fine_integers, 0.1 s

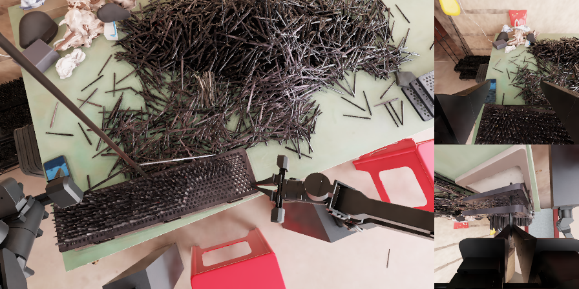R 184 -112 108, 46 79 -39, -86 51 0, 3. L 355 356 303, 80 -2 -61, -1 -100 2, 86. Camera 165 17 844, 23 -9 -97, -35 -94 0
18395,-11230,10825,-10125,17712,6702,279,35478,35601,30293,27944,20,13855,8600

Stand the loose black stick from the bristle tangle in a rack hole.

18420,-11225,10890,-10122,17708,6673,2064,35474,35603,30275,27946,28,13851,8600
